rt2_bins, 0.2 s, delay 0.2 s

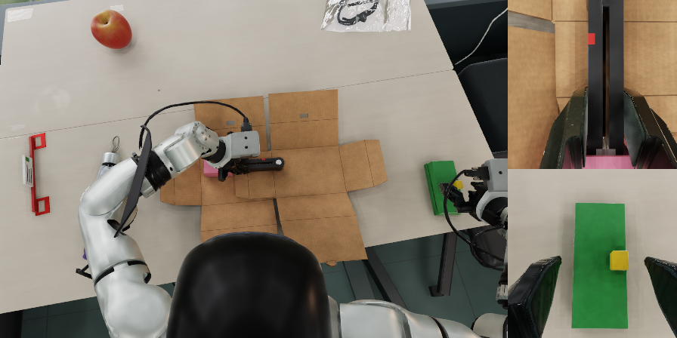R 239 -419 65, 62 1 -78, 3 -100 1, 63. L 297 20 18, 0 -56 -83, -100 -6 5, 22. Camera 76 3 671, 31 0 -95, 0 -100 0

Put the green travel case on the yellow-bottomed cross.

0 128 128 128 128 128 128 55 128 128 128 128 127 127 255
